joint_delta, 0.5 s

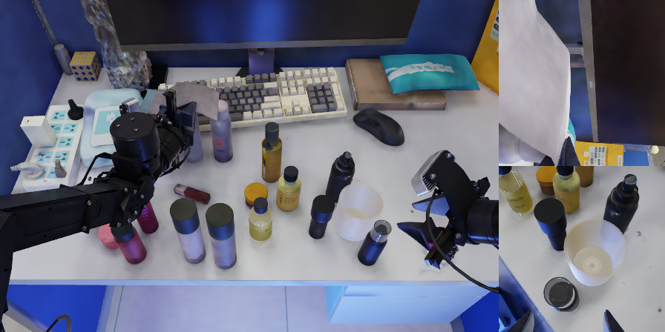R joints -8 76 58 -40 -39 -47, 328 -234 166, 45 56 -69, 77 -64 -1, 47. L joints -18 110 64 41 -1 -84, 540 130 179, 95 -30 -12, 10 -9 99, 4. Camera 5 -2 710, 60 3 -80, 4 -100 -1

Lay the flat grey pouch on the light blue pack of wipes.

R500500500500500500499 L504480510465502501496
